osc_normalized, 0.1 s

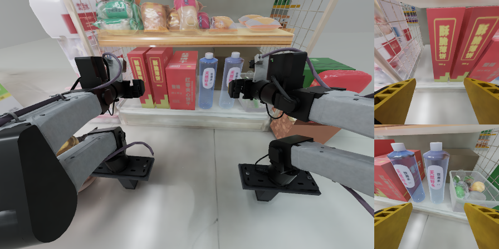R 266 -176 184, 94 18 -30, 19 -98 0, 94. L 264 282 177, 96 0 -29, 1 -100 1, 87. Camera -233 -7 422, 74 9 -66, 10 -100 -2

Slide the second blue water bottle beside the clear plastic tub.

done
